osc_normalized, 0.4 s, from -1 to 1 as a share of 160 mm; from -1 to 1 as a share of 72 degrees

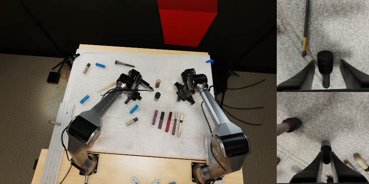R 380 -183 58, -1 2 -100, -77 -64 -1, 13. L 382 101 30, 10 -6 -99, -54 -84 0, 46. Camera 80 47 904, 35 2 -94, 8 -100 1

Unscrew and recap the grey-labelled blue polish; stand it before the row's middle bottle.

[0.005, 0.003, 0.012, 0.005, -0.005, 0.002, 1.00, 0.007, -0.005, -0.073, 0.015, 0.018, -0.005, 0.06]
